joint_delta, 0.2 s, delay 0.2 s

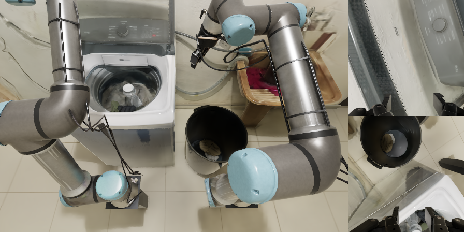R joints 97 -92 74 -77 -78 -47, 449 -52 1127, 5 21 -98, -82 56 8, 44. L joints 97 -73 45 -115 -97 -68, 727 496 1338, 79 -2 -61, -58 30 -76, 69. Camera -125 49 1681, 49 -1 -87, 0 -100 1

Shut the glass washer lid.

R500500500500500500501 L453549400527536312501
